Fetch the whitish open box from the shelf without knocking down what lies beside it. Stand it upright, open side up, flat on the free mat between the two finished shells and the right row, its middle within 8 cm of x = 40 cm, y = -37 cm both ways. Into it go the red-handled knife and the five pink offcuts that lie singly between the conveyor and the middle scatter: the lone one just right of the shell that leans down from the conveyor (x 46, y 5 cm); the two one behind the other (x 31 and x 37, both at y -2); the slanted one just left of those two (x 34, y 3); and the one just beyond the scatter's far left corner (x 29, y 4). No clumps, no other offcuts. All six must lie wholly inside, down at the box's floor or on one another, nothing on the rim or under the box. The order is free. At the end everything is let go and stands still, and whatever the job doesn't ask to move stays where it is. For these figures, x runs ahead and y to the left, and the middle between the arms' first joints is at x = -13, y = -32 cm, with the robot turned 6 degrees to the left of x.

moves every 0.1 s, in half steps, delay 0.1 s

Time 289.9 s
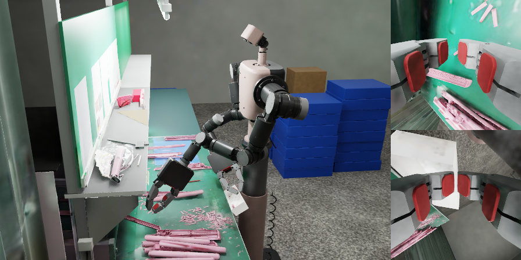C520 R558757694540565435587452505009e559682804 L446747637442578477574562527023e554674627

hold
hold
hold
hold
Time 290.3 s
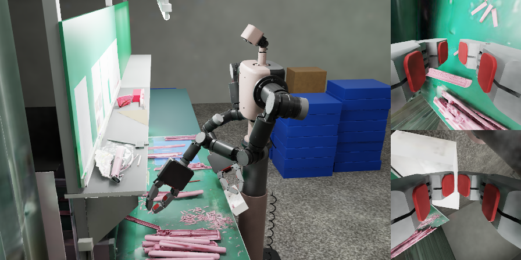C520 R558757694540565435587452505009e559682804 L446747637442578477574562527024e554674627

hold
hold
hold
hold
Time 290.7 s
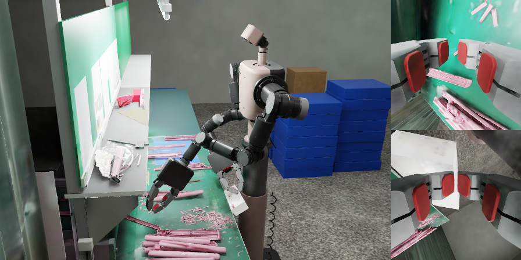C520 R558757694540565435587452505009e559682804 L446747637442578477574562527023e554674627

hold
hold
hold
hold
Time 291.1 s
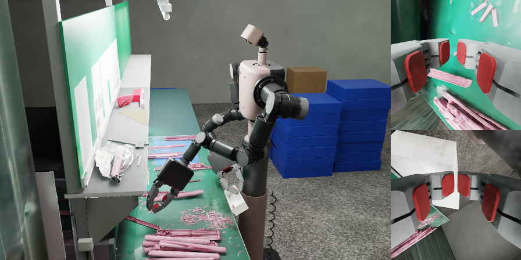C520 R558757694540565435587452505009e559682804 L446747637442578477574562527022e554674627

hold
hold
hold
hold
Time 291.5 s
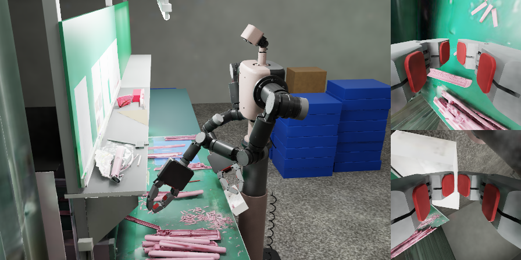C520 R558757694540565435587452505009e559682804 L446747637442578477574562527021e554674627

hold
hold
hold
hold
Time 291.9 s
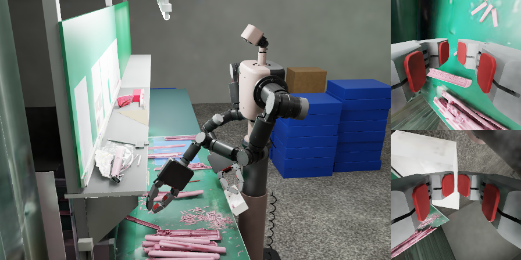C520 R558757694540565435587452505009e559682804 L446747637442578477574562527021e554674627

hold
hold
hold
hold
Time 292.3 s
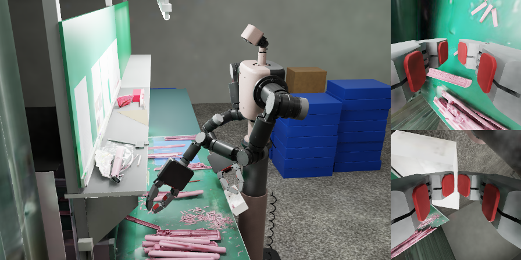C520 R558757694540565435587452505009e559682804 L446747637442578477574562527022e554674627

hold
hold
hold
hold
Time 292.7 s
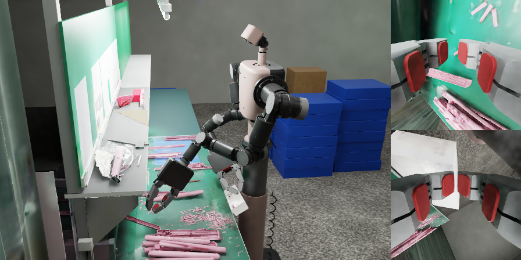C520 R558757694540565435587452505009e559682804 L446747637442578477574562527023e554674627

hold
hold
hold
hold
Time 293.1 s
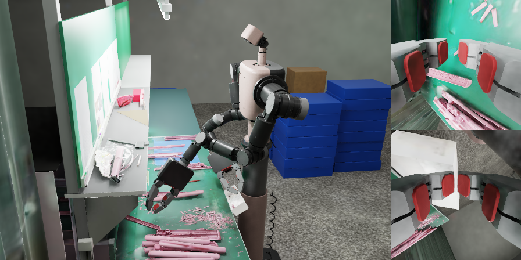C520 R558757694540565435587452505009e559682804 L446747637442578477574562527024e554674627

hold
hold
hold
hold
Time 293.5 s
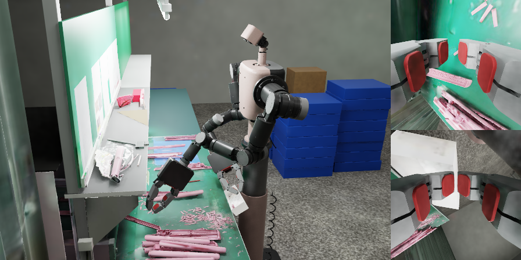C520 R558757694540565435587452505009e559682804 L446747637442578477574562527024e554674627

hold
hold
hold
hold
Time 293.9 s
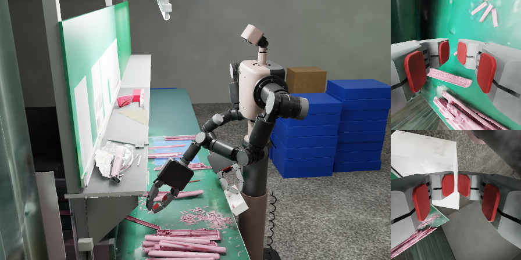C520 R558757694540565435587452505009e559682804 L446747637442578477574562527023e554674627

hold
hold
hold
hold
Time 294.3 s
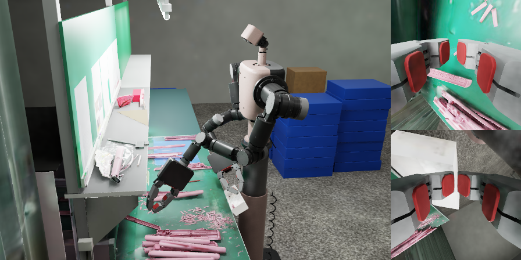C520 R558757694540565435587452505009e559682804 L446747637442578477574562527023e554674627

hold
hold
hold
hold
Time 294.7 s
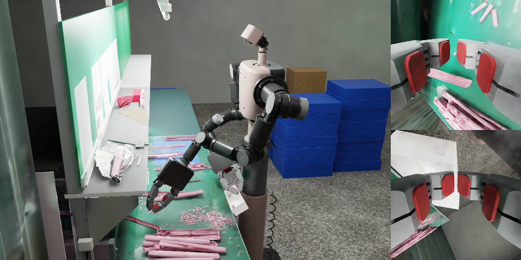C520 R558757694540565435587452505009e559682804 L446747637442578477574562527020e554674627

hold
hold
hold
hold
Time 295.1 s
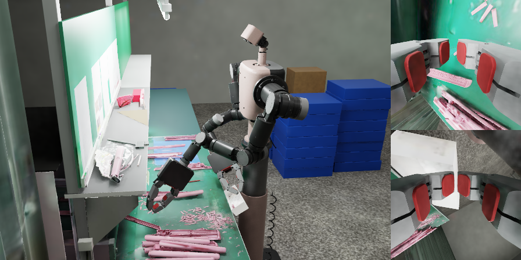C520 R558757694540565435587452505009e559682804 L446747637442578477574562527021e554674627

hold
hold
hold
hold
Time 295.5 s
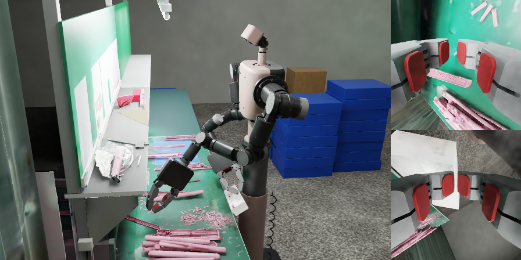C520 R558757694540565435587452505009e559682804 L446747637442578477574562527021e554674627

hold
hold
hold
hold
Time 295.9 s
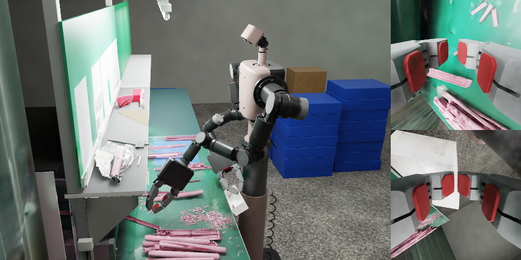C520 R558757694540565435587452505009e559682804 L446747637442578477574562527023e554674627

hold
hold
hold
hold
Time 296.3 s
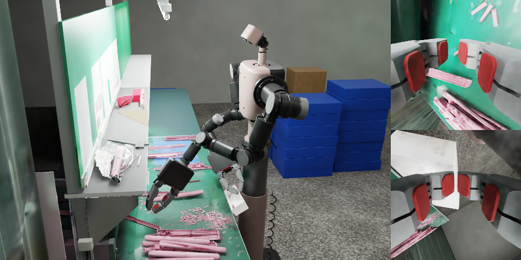C520 R558757694540565435587452505009e559682804 L446747637442578477574562527024e554674627

hold
hold
hold
hold
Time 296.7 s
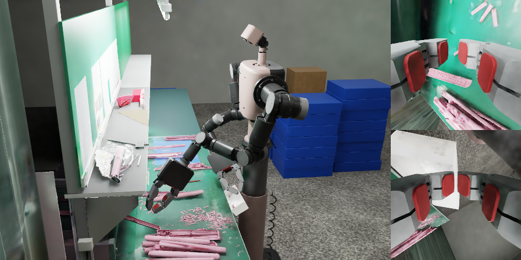C520 R558757694540565435587452505009e559682804 L446747637442578477574562527024e554674627

hold
hold
hold
hold
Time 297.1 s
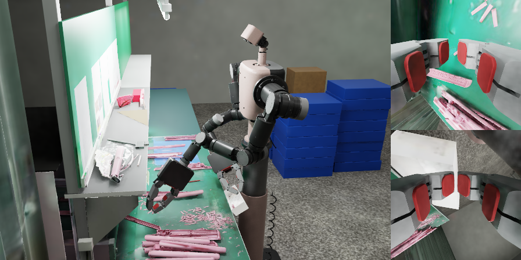C520 R558757694540565435587452505009e559682804 L446747637442578477574562527023e554674627

hold
hold
hold
hold
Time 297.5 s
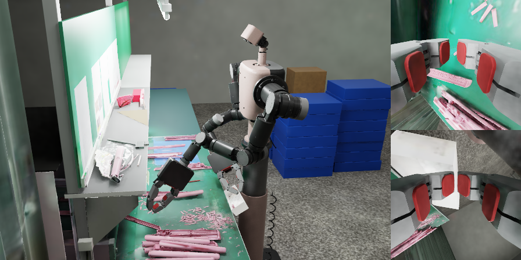C520 R558757694540565435587452505009e559682804 L446747637442578477574562527022e554674627

hold
hold
hold
hold
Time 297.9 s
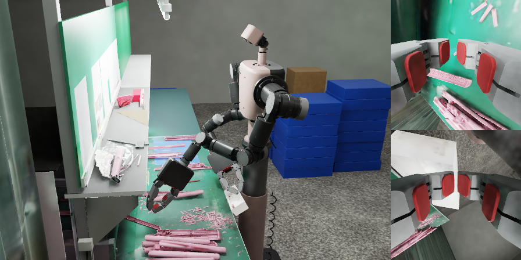C520 R558757694540565435587452505009e559682804 L446747637442578477574562527021e554674627

hold
hold
hold
hold
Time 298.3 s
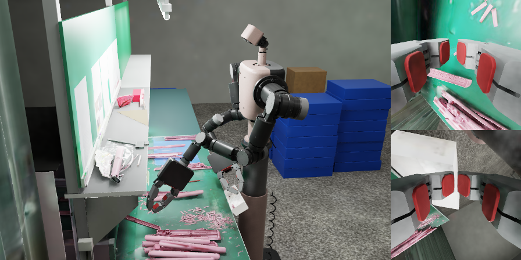C520 R558757694540565435587452505009e559682804 L446747637442578477574562527021e554674627

hold
hold
hold
hold
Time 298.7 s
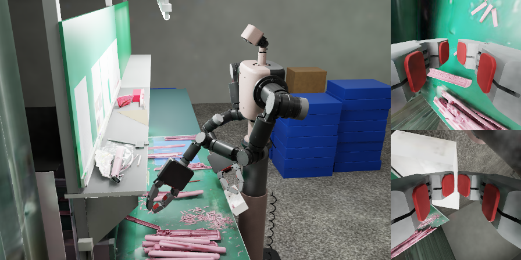C520 R558757694540565435587452505009e559682804 L446747637442578477574562527022e554674627

hold
hold
hold
hold
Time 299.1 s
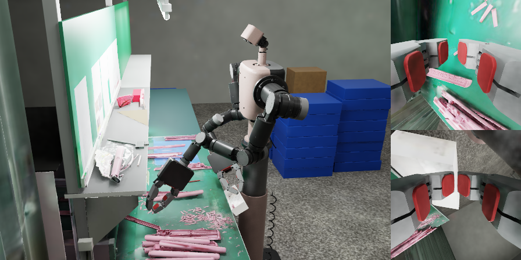C520 R558757694540565435587452505009e559682804 L446747637442578477574562527022e554674627

hold
hold
hold
hold
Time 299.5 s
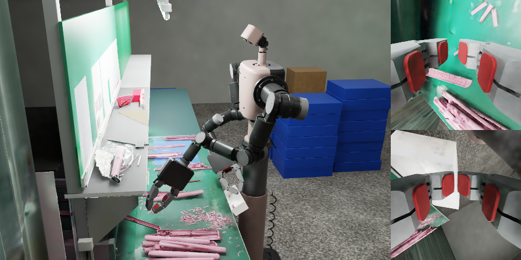C520 R558757694540565435587452505009e559682804 L446747637442578477574562527024e554674627

hold
hold
hold
hold
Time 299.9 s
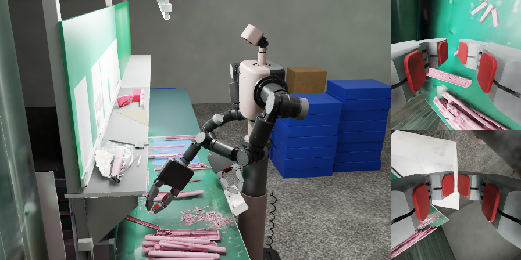C520 R558757694540565435587452505009e559682804 L446747637442578477574562527024e554674627

hold
hold
hold
hold
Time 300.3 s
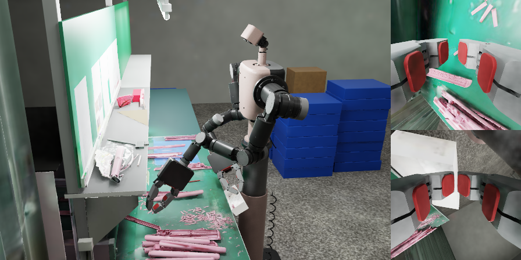C520 R558757694540565435587452505009e559682804 L446747637442578477574562527024e554674627

hold
hold
hold
hold
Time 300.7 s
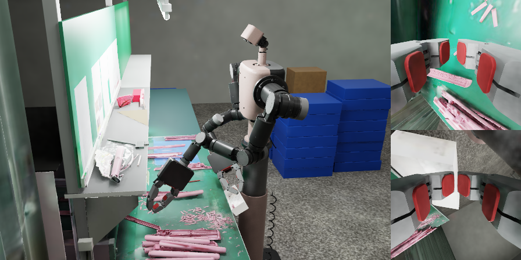C520 R558757694540565435587452505009e559682804 L446747637442578477574562527022e554674627

hold
hold
hold
hold
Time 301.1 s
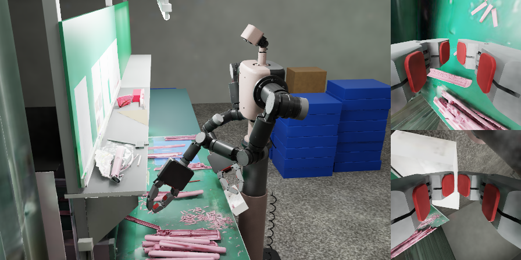C520 R558757694540565435587452505009e559682804 L446747637442578477574562527021e554674627

hold
hold
hold
hold
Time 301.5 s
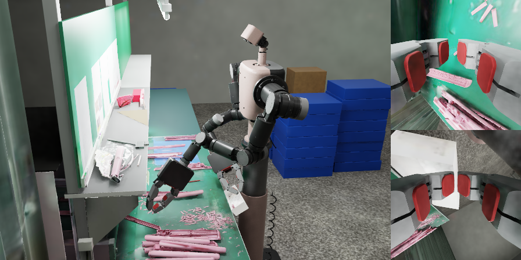C520 R558757694540565435587452505009e559682804 L446747637442578477574562527022e554674627

hold
hold
hold
hold
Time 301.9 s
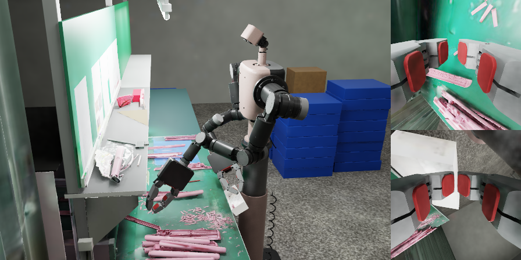C520 R558757694540565435587452505009e559682804 L446747637442578477574562527023e554674627

hold
hold
hold
hold
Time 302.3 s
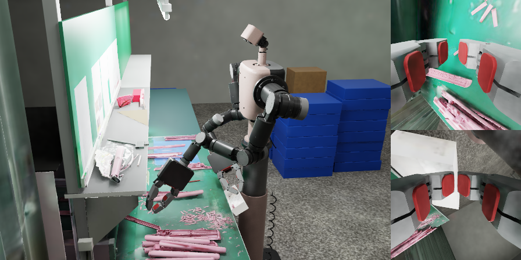C520 R558757694540565435587452505009e559682804 L446747637442578477574562527024e554674627

hold
hold
hold
hold
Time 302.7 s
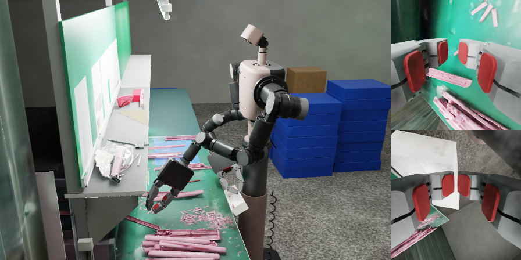C520 R558757694540565435587452505009e559682804 L446747637442578477574562527024e554674627

hold
hold
hold
hold
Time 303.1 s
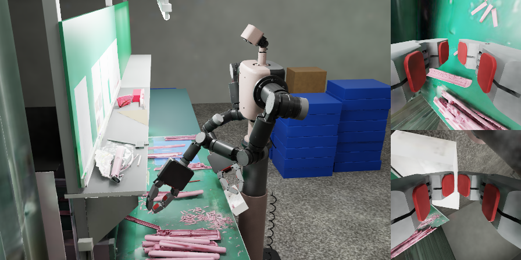C520 R558757694540565435587452505009e559682804 L446747637442578477574562527024e554674627

hold
hold
hold
hold
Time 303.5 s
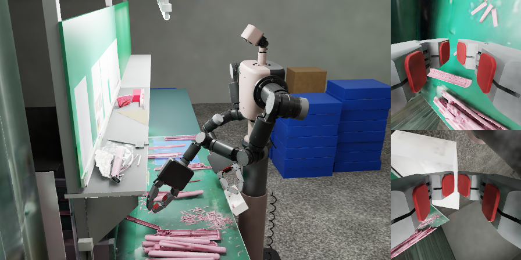C520 R558757694540565435587452505009e559682804 L446747637442578477574562527021e554674627

hold
hold
hold
hold
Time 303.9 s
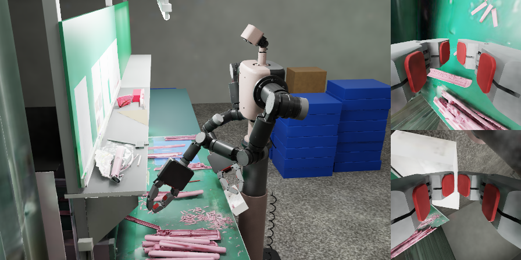C520 R558757694540565435587452505009e559682804 L446747637442578477574562527021e554674627

L489502493500502500508
L479504486500504498506
L477504484
L475502484502502498500
